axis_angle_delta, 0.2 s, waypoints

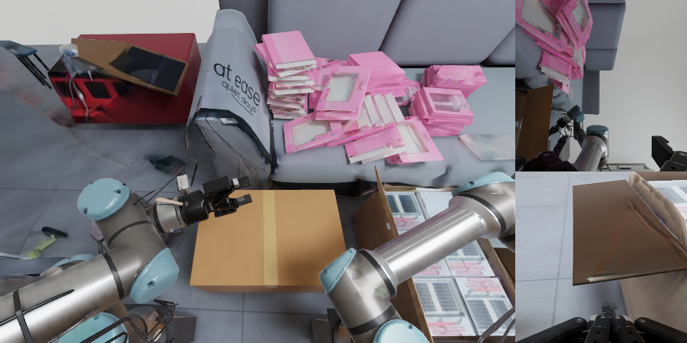R 323 -1003 -136, -69 6 -72, 9 100 0, 0. L 323 -1 283, 34 -94 0, 0 0 100, 87. Camera 67 -28 778, 53 2 -85, 2 -100 -1

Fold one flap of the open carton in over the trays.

right position: -1.8 0.2 -1.9; rotation: 0.79 0.60 -0.08 0.3; gripper: 0.0
left position: 0.0 0.0 0.0; gripper: 8.7
